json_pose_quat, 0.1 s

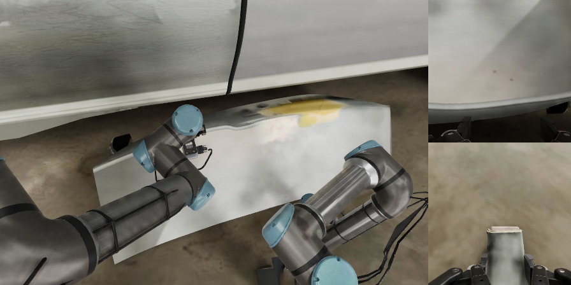R 172 -649 27, -28 -41 -87, -83 56 0, 48. L 509 -42 503, 30 3 -95, -10 99 0, 87. Camera 74 -6 1432, 39 -14 -91, -16 -98 8
{"right": {"position": [0.172, -0.649, 0.027], "rotation": [0.229, 0.452, -0.854, 0.121], "gripper": 0.048}, "left": {"position": [0.509, -0.042, 0.503], "rotation": [0.150, -0.051, 0.987, 0.010], "gripper": 0.087}}

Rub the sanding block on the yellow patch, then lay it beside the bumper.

{"right": {"position": [0.171, -0.648, 0.025], "rotation": [0.229, 0.451, -0.854, 0.120], "gripper": 0.008}, "left": {"gripper": 0.088}}
